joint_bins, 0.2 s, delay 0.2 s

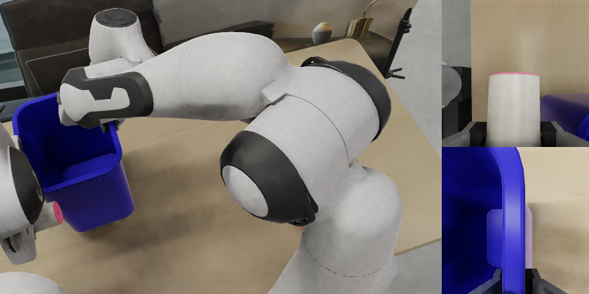R joints 20 3 6 -127 16 134 58, 484 37 261, -1 22 -98, 3 -97 -22, 6. L joints 16 -52 -18 -163 -14 112 -34, 283 211 313, 0 1 -100, 100 -1 0, 42. Camera -190 12 1098, 54 -18 -82, -31 -95 0

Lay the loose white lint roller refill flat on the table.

129 131 129 128 128 132 128 0 128 128 128 127 126 129 129 0
